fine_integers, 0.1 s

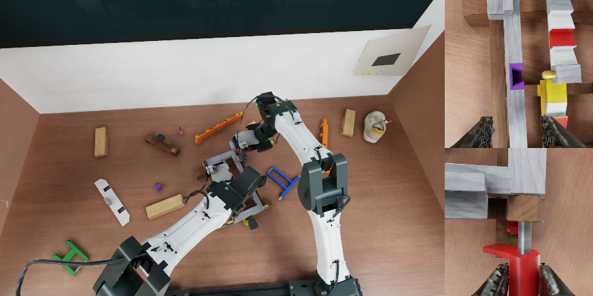R 483 -77 83, 4 41 -91, 93 32 18, 19. L 306 28 123, 47 9 -88, 29 -96 6, 36. Camera 57 43 865, 48 -3 -88, -7 -100 -1
48267,-7682,8272,-16305,-23796,-5413,1914,30555,2782,12288,-29949,-4667,-7708,3585

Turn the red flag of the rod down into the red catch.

48255,-7667,8608,-16323,-23753,-5440,1278,30558,2791,12297,-29955,-4673,-7721,3640
